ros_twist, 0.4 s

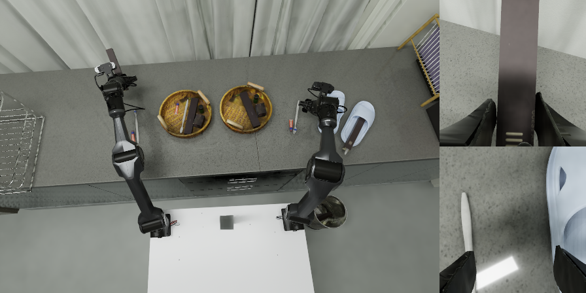R 439 -415 74, 40 -14 -90, -37 -93 -2, 60. L 618 433 131, 73 22 -65, 29 -96 1, 27. Camera -43 -8 1017, 33 2 -94, -5 -100 -3

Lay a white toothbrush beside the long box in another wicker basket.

right_twist: {linear: {x: 0.023, y: 0.076, z: -0.015}, angular: {x: 0.01, y: 0.04, z: 0.15}}
right_gripper: {position: 0.060}
left_twist: {linear: {x: 0.000, y: 0.000, z: 0.000}, angular: {x: 0.00, y: 0.00, z: 0.00}}
left_gripper: {position: 0.025}
